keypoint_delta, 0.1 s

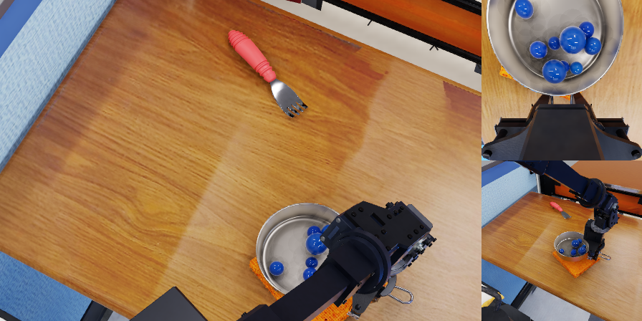R 132 737 202, 1 100 1, 47 -1 88, 23. Camera 779, 0 91 42, 100 0 0

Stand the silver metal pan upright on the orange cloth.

R501513499506500517484501476
